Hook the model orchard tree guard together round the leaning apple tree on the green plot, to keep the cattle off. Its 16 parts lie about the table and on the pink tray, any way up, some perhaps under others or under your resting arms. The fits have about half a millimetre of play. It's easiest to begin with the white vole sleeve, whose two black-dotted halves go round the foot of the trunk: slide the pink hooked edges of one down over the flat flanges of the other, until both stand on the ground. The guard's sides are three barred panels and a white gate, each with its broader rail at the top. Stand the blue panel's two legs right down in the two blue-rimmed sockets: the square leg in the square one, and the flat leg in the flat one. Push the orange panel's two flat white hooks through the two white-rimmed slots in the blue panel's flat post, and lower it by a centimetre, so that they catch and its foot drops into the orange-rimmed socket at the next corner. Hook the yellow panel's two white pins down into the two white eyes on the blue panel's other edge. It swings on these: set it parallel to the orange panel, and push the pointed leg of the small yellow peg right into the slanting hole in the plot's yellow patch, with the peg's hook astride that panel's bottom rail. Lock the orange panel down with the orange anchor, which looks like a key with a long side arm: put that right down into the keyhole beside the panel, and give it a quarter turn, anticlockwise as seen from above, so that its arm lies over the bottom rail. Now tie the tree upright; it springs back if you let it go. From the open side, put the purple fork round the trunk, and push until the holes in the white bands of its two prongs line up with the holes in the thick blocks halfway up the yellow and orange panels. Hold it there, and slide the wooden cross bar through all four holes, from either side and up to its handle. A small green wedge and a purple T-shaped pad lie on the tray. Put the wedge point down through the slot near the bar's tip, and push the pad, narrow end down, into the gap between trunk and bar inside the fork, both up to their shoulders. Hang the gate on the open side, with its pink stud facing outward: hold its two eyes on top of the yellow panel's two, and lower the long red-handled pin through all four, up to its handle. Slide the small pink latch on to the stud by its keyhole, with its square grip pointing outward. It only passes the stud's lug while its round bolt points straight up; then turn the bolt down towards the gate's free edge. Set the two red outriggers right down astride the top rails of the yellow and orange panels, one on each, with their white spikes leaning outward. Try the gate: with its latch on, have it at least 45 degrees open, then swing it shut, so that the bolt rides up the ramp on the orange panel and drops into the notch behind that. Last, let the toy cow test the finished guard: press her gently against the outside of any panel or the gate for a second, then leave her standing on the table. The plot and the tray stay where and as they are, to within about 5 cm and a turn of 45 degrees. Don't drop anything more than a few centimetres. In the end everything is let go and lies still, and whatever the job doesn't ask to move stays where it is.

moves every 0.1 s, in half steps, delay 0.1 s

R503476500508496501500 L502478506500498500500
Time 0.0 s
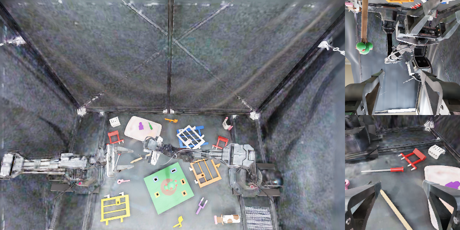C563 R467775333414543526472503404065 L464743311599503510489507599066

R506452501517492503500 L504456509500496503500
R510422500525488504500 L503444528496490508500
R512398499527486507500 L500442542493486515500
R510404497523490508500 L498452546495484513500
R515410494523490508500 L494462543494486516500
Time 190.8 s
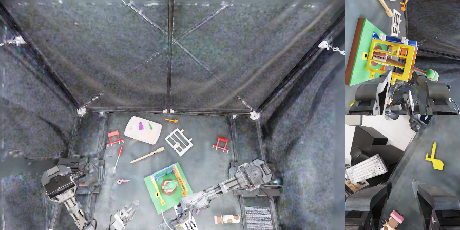C563 R530781234511591460545460420031 L469764263568530567511406531039

R485506493511502505500 L490488475485504503500
R486504490511502505500 L490488475487504502500
R487502492508500504500 L491488477488504504500
R491498491505498504500 L495488479491504501500
R497496492 L497488482493504500500
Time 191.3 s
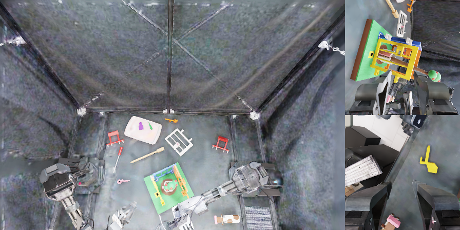C563 R527783234509594466544465417031 L467765261567536565514408536039

R498494494 L500486483494504499500
R500494493 L500488483494504499500
R498494494 L500488486494504499500
R498492494 L500486486494504499500
R498494494 L500488486494504499500
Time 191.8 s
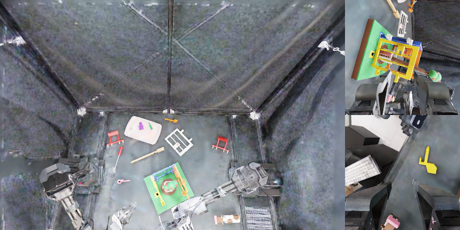C563 R527783234509594466545466417031 L467765261566536565514408537039

R499494496 L501488484496506498500
R499494496 L501488484496506498500
R499496496 L501488487496504498500
R499494496 L501488487
R499496496 L500488486494504499500
R499494496 L500488486494504499500
R500496497 L501488487496504498500
L500488486496504498500
L500488486496504498500
L501488487496504498500
L500490486496504498500
L501488487496504498500
L501488487496504498500
L500490486496504498500
L501490487
L501488487496504498500
L501488487496504498500
L501488487496504498500
R490506500507502503500 L492490479490504503500
R481514501514504502500 L485490472482504506500
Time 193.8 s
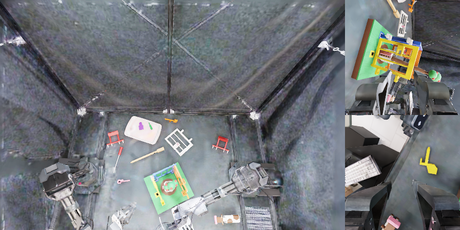C563 R527783233508594467545467417031 L467764261567537565514408537039

R477524502520502503500 L476492466479504508500
R477534502523502501500 L474492464477504509500
R469550505531504502500 L464492457470506514500
R461558508537506503500 L458492451467506516500
R470548507530502503500 L468492459474506511500
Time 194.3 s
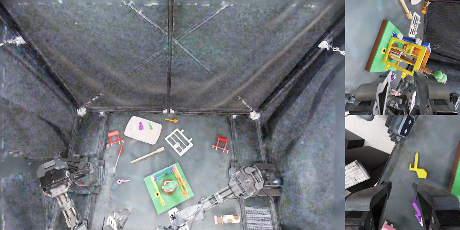C563 R520788234503599486542486410031 L460764254563553556522418553039

R480546507520500503500 L476492466480506510500
R487544507513502501500 L480492472483506507500
R487546507510502500500 L482490471485506506500
R491540504508502501500 L484490474486506505500
R492536503508500501500 L488490477489506505500
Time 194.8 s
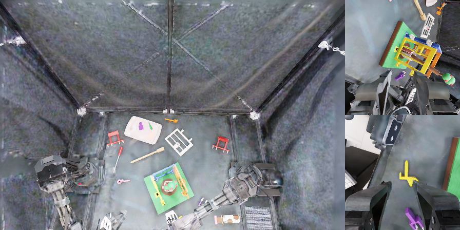C563 R517795235501600495541495409031 L455764250561562549527425561039

R495532503507500500500 L489490478491504504500
R497532502 L490492480492504503500
R495528503504500499500 L490492480491504501500
R494528502506500501500 L492490479490504503500
R497526502 L493490480490504503500
